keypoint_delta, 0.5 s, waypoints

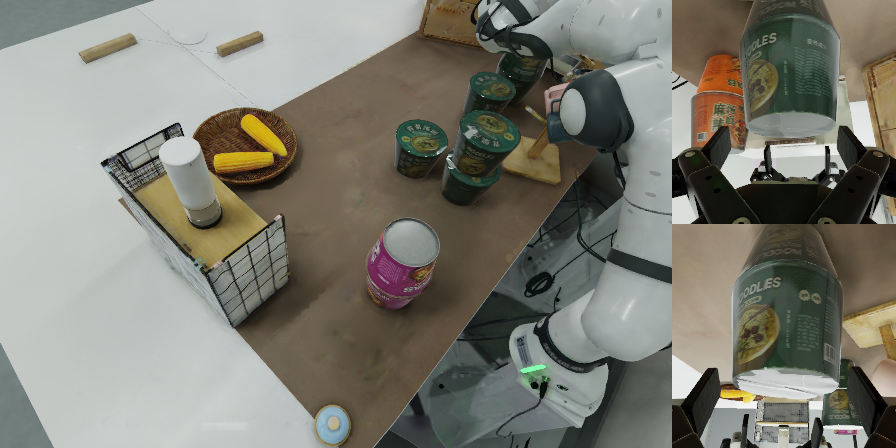R 686 535 1093, -51 78 -36, 61 3 -79, 88. L 584 522 1014, 65 66 37, -49 -1 87, 88. Camera 755, 6 83 55, 100 -7 0

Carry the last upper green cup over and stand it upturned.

R500496509504503491509497495 L485504504496508494492508502
